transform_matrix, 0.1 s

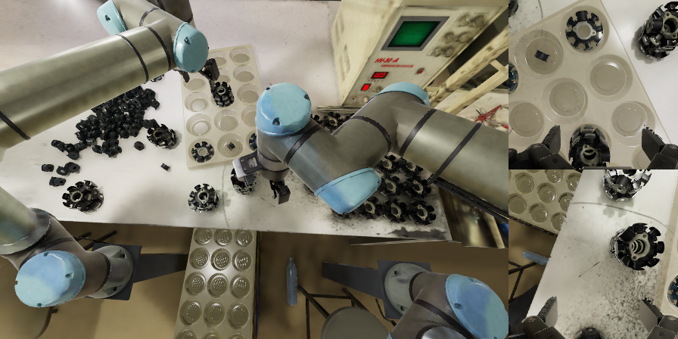R 265 -29 203, 0 0 -100, 93 38 0, 87. L 600 218 203, 0 0 -100, 24 97 0, 87. Camera 83 -1 745, 37 3 -93, 6 -100 -1
right matrix: -0.377 0.926 0.002 0.265 0.926 0.377 0.004 -0.029 0.003 0.003 -1.000 0.203; gripper: 0.087
left matrix: -0.970 0.244 0.002 0.600 0.244 0.970 0.001 0.218 -0.002 0.001 -1.000 0.203; gripper: 0.087

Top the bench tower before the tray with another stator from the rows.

done
